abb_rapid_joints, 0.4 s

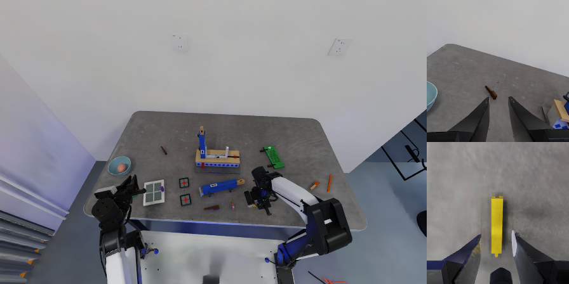R joints 22 86 49 -50 1 -83, 228 -218 39, 0 0 -100, 97 25 0, 29. L joints 25 9 21 -21 22 -13, 221 334 238, 98 6 -18, 11 -95 28, 19. Camera -105 -5 890, 64 3 -77, 5 -100 1
T_ROB_R: MoveAbsJ [21.7,86.0,49.0,-49.8,0.5,-83.1], vmax, fine, tool0;
T_ROB_R: g_MoveTo 29.0;
T_ROB_L: MoveAbsJ [25.3,8.9,21.2,-21.3,21.7,-13.3], vmax, fine, tool0;
T_ROB_L: g_MoveTo 18.8;

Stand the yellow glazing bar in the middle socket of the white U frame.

T_ROB_R: MoveAbsJ [21.1,87.9,46.8,-45.6,0.3,-83.6], vmax, fine, tool0;
T_ROB_R: g_MoveTo 29.6;
T_ROB_L: g_MoveTo 19.3;
